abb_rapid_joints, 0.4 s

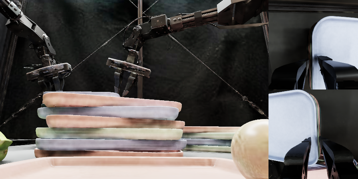R joints -24 33 -34 -8 69 74, 268 66 171, 24 29 -92, -7 -94 -32, 14. L joints 67 -13 29 -13 60 -14, 296 298 163, 15 -29 -94, -6 -96 29, 14. Camera -310 15 36, 97 1 26, 0 -100 1
T_ROB_R: MoveAbsJ [-23.9,33.4,-34.2,-8.0,69.2,73.7], vmax, fine, tool0;
T_ROB_R: g_MoveTo 14.1;
T_ROB_L: MoveAbsJ [67.3,-12.7,29.2,-12.6,59.9,-13.6], vmax, fine, tool0;
T_ROB_L: g_MoveTo 13.8;

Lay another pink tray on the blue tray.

T_ROB_R: MoveAbsJ [-23.9,32.4,-35.0,-7.6,72.4,72.6], vmax, fine, tool0;
T_ROB_R: g_MoveTo 25.1;
T_ROB_L: MoveAbsJ [67.6,-13.9,27.8,-12.6,63.1,-14.0], vmax, fine, tool0;
T_ROB_L: g_MoveTo 24.5;
